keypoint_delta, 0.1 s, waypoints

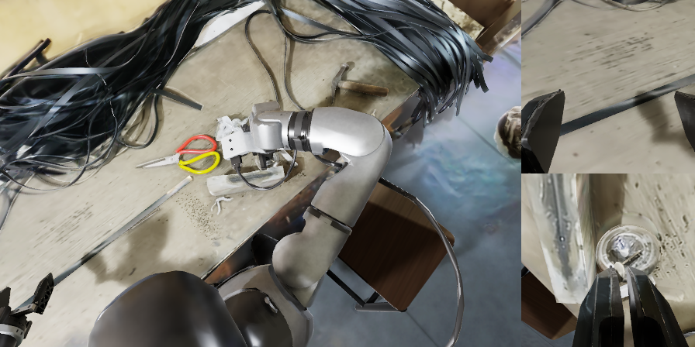R 10 648 230, -1 100 -4, -19 3 98, 7. L -439 595 -46, -19 62 76, 95 -9 31, 80. Camera 711, 0 96 28, 100 0 0

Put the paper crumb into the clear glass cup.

R501512509502501513505499500 L500500500
